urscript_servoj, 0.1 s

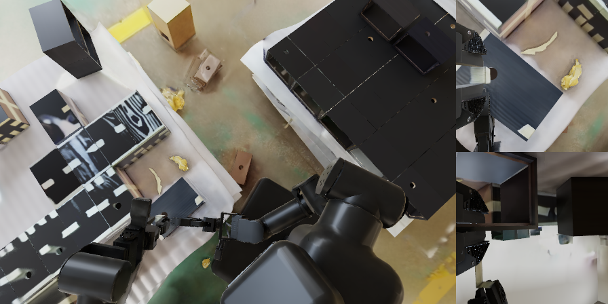R joints 4 -7 60 -79 79 34 -28, 358 102 106, 90 44 0, 0 0 100, 10. L joints -75 44 -74 -114 81 83 4, 397 109 213, 12 -23 -97, -92 -39 -2, 23. Camera 227 -84 1056, 10 -16 -98, -86 -51 0
servoj([0.0728, -0.1278, 1.0559, -1.3731, 1.3727, 0.5860, -0.4866]) # right
rq_move(225) # right
servoj([-1.3168, 0.7600, -1.2864, -1.9920, 1.4157, 1.4513, 0.0758]) # left
rq_move(183) # left

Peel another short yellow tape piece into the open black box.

rq_move(255) # right
servoj([-1.2647, 0.8892, -1.2241, -1.9102, 1.7934, 1.3889, 0.4713]) # left
rq_move(224) # left
